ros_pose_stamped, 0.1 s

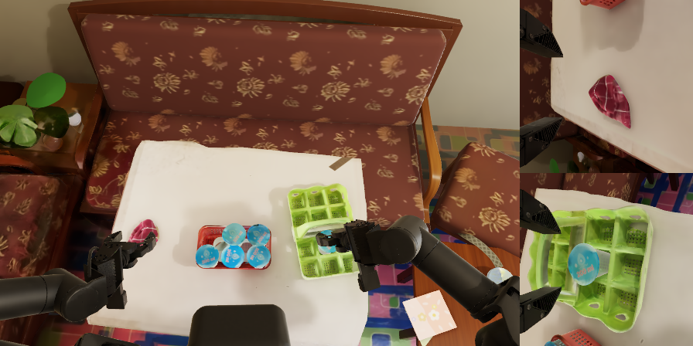R 411 -227 137, 39 15 -91, -35 94 0, 75. L 370 339 142, 64 3 -77, -4 100 1, 85. Camera 58 -40 1220, 45 3 -90, 6 -100 0
right_pose: {position: {x: 0.4106, y: -0.2266, z: 0.1371}, orientation: {x: -0.175, y: 0.961, z: 0.040, w: 0.209}}
right_gripper: {position: 0.0746}
left_pose: {position: {x: 0.3704, y: 0.3395, z: 0.1419}, orientation: {x: -0.017, y: 0.939, z: 0.012, w: 0.342}}
left_gripper: {position: 0.0847}

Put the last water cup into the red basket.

right_pose: {position: {x: 0.4065, y: -0.2282, z: 0.1036}, orientation: {x: -0.175, y: 0.962, z: 0.040, w: 0.206}}
right_gripper: {position: 0.0745}
left_pose: {position: {x: 0.3704, y: 0.3392, z: 0.1419}, orientation: {x: -0.018, y: 0.939, z: 0.012, w: 0.343}}
left_gripper: {position: 0.0853}
